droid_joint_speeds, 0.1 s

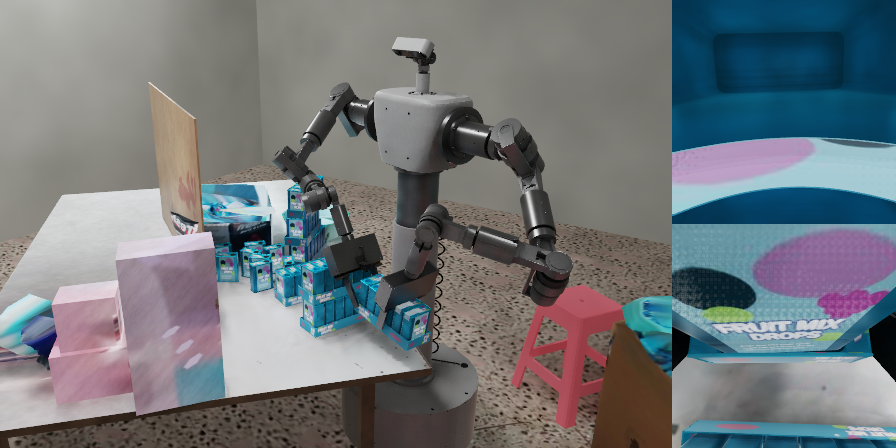R joints -33 113 22 -52 59 67 -29, 380 235 125, -4 52 -85, 100 6 -1, 88. L joints 44 47 -35 -110 -75 84 32, 373 343 107, -2 -38 -92, -100 -4 4, 88. Camera 1334 1479 922, -53 -78 -34, -83 56 0

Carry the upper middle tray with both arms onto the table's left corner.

[-0.01, 0.00, -0.02, -0.01, -0.02, -0.01, 0.01, 0.11, 0.02, 0.00, 0.01, 0.03, 0.02, -0.03, 0.03, 0.50]
